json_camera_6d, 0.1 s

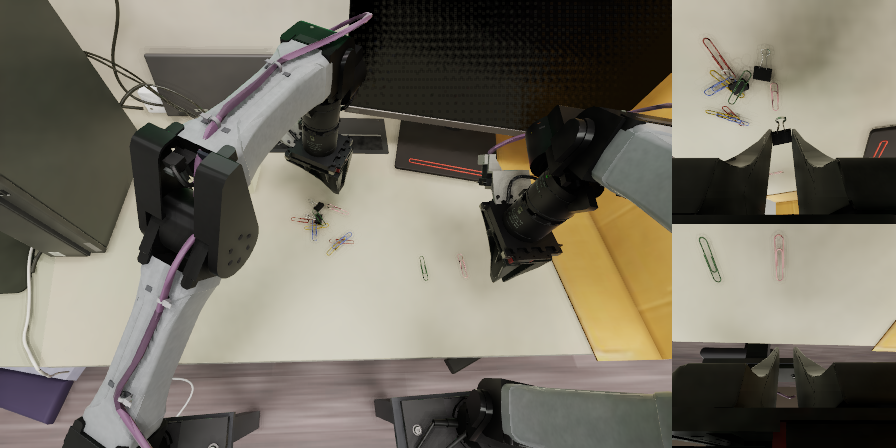R 260 76 484, -4 50 87, 100 -5 8, 15. L -1 -77 582, -7 47 88, 42 -79 46, 20. Camera 544, 5 -49 -87
{"right": {"position": [0.260, 0.076, 0.484], "rotation": [-0.077, -0.865, 0.496, 0.996, -0.045, 0.076], "gripper": 0.015}, "left": {"position": [-0.001, -0.077, 0.582], "rotation": [-0.906, -0.399, 0.142, 0.418, -0.786, 0.456], "gripper": 0.020}}

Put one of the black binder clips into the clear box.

{"right": {"position": [0.260, 0.076, 0.484], "rotation": [-0.077, -0.864, 0.497, 0.996, -0.044, 0.077], "gripper": 0.016}, "left": {"position": [-0.048, -0.104, 0.566], "rotation": [-0.796, -0.579, 0.175, 0.596, -0.704, 0.386], "gripper": 0.008}}
